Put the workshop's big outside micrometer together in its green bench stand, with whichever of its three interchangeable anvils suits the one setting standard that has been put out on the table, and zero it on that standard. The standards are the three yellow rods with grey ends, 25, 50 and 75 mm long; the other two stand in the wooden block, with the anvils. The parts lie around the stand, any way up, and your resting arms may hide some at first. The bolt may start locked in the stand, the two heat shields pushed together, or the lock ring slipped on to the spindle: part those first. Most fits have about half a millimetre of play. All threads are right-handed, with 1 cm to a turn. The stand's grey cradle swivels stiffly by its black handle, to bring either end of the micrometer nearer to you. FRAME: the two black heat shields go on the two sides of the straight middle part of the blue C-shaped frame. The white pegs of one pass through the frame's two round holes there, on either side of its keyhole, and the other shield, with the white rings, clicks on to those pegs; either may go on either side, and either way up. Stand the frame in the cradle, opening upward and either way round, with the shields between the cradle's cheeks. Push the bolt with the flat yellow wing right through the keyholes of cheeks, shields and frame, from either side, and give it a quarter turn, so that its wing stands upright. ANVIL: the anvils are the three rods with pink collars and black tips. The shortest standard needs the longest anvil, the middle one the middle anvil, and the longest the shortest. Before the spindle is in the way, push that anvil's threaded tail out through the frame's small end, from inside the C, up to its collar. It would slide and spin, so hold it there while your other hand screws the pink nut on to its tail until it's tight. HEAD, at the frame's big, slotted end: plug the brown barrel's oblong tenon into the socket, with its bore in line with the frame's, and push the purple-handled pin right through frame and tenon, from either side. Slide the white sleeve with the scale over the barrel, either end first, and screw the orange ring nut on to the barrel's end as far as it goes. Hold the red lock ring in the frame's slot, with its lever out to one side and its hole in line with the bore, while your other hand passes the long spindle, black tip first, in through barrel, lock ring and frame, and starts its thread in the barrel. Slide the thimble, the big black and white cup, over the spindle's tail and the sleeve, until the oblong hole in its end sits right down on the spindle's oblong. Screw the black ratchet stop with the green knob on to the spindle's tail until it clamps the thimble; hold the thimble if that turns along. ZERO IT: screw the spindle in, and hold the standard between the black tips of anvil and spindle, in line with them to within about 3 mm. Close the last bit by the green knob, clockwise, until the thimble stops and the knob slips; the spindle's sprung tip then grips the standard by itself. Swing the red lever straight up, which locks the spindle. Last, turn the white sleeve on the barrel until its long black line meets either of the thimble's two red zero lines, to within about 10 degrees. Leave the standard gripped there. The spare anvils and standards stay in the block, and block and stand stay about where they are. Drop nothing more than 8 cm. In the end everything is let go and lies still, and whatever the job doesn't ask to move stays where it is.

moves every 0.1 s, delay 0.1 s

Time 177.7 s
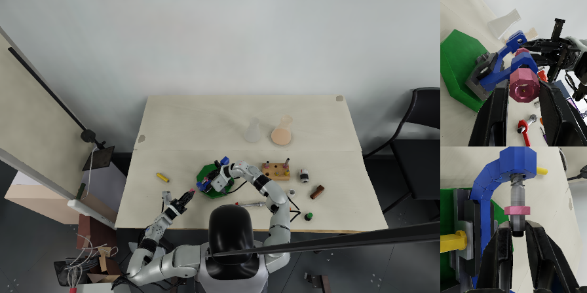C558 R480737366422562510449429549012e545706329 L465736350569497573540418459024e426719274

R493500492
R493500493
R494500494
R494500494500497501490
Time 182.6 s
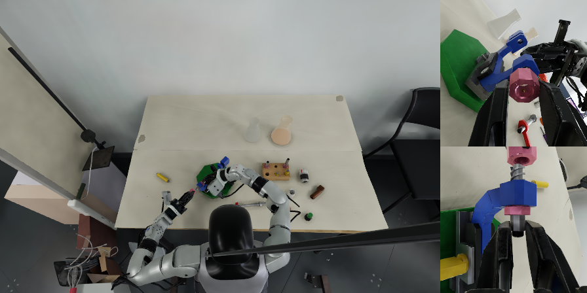C558 R476737361421562506448429547012e545706328 L465736350569497573540418459024e426719274

R510500512501505498490
R508500510501505499490
R506500508501504499490
R504500505
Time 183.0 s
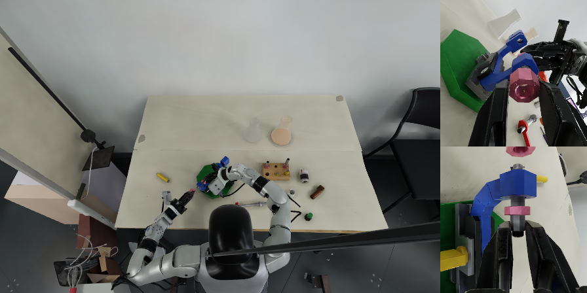C558 R477737363422562509449429548012e546706328 L465736350569497573540418459024e426719274

R502500503
R502500502
R502500502
hold
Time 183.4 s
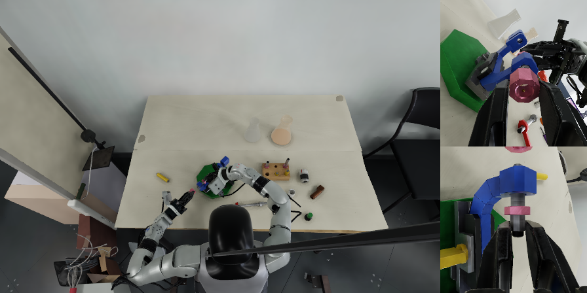C558 R477737363422562510449429548012e546706328 L465736350569497573540418459024e426719274

hold
R499500499500500500490
R497500497
R495500495499499499490
R494500493
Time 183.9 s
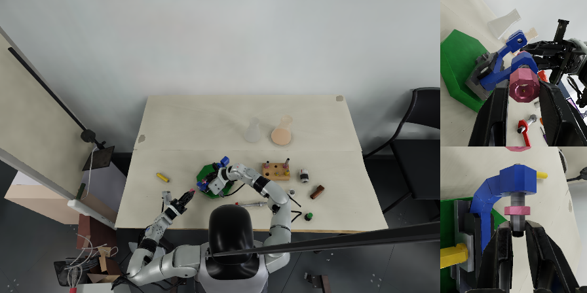C558 R477737364422562511449429548012e546705328 L465736350569497573540418459024e426719274

R492500491
R491500490500497500490
R492500491500496500490
R493500491500496500490
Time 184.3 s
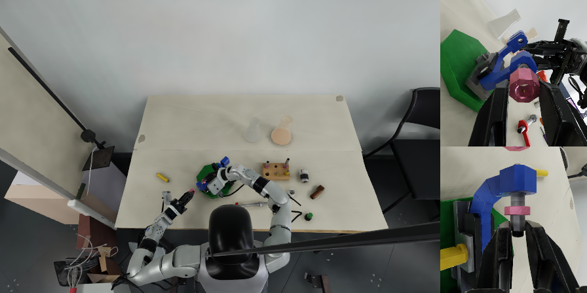C558 R477737364423563512450429550012e547705328 L465736350569497573540418459024e426719274

R493500491499496501490
R493500491499496501490
R493500491499496501490
R493500491500496501490
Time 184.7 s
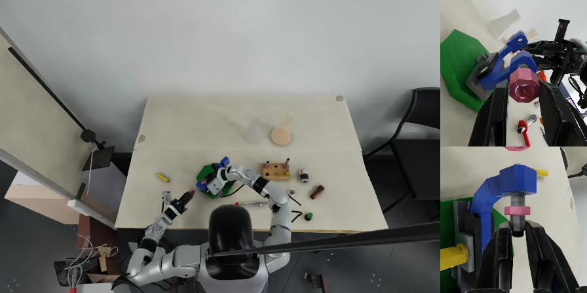C558 R477737364424563512449429550012e546705328 L465736350569497573540418459024e426719274

R493500492500496501490
R493500492500496501490
R495500494499497500490
R496500495
hold
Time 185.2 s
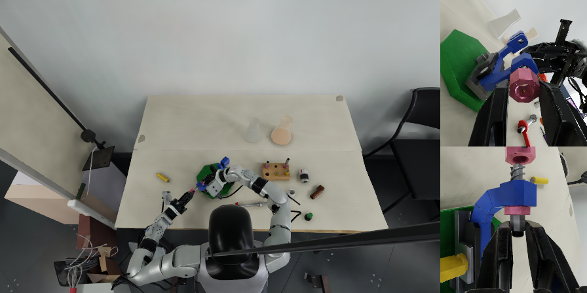C558 R475737361423563510448429548012e546706328 L465736350569497573540418459024e426719274

hold
hold
L501499499500501501490
L503499499500502502490
L503499499
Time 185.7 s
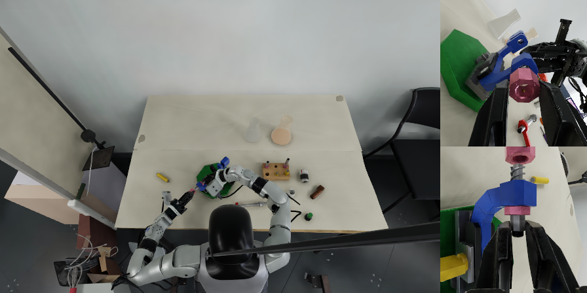C558 R475737361423563509448429548012e546705328 L466736350569498572540418459024e426719274

Le502504499
Le502504499
L500498500
hold
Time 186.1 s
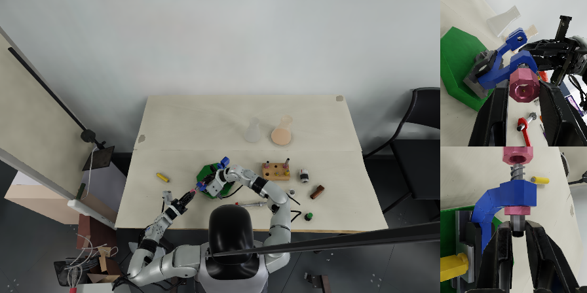C558 R475737361423563509448430548012e546705329 L466736350570498571540418459024e426719274

hold
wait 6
L501500500
hold
hold
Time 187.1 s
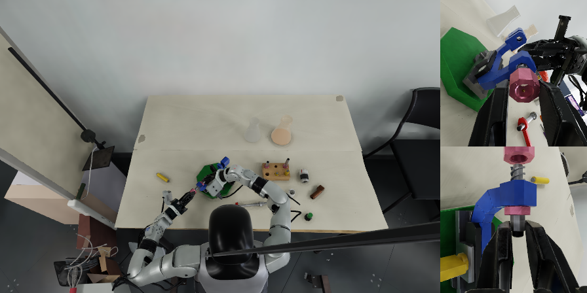C558 R475737361423563509448430548012e546705329 L466736350570498571541419458024e426719274

L502500501
L503500503
L504500504e507514500
L505500504e508516500
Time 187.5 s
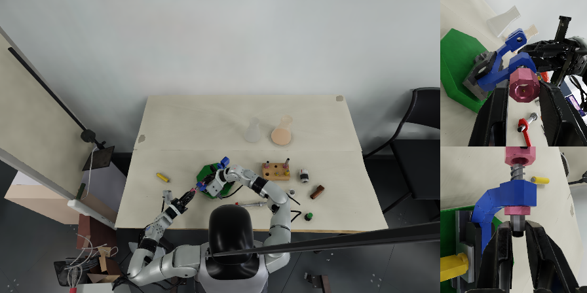C558 R475737361423563509448430548012e546705329 L467736350570498571541419458024e427720274

L503500504
L503500505
L502500504
R499500498 L501500503
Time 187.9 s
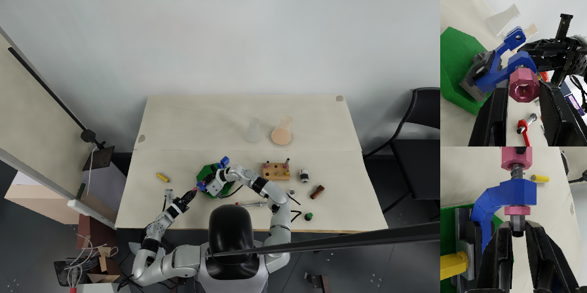C558 R476737362423563510448430548012e546705329 L468736351570499571541419458024e428723274

R498500498 L501500502
R498500498 L501500502
R498500498 L501500502
R499500498 L501500502
L501500502
R499500498 L501500502
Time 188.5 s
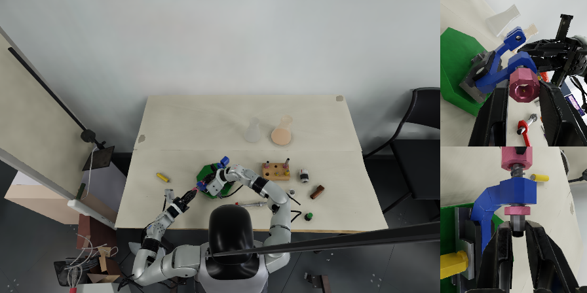C558 R476737362423563510448430549012e546705329 L468736351570499571541419458024e429724274

L501500502
L501500502
L501500501
L501499501
L501499502
L499499500499500501490
L497499497
L495498496
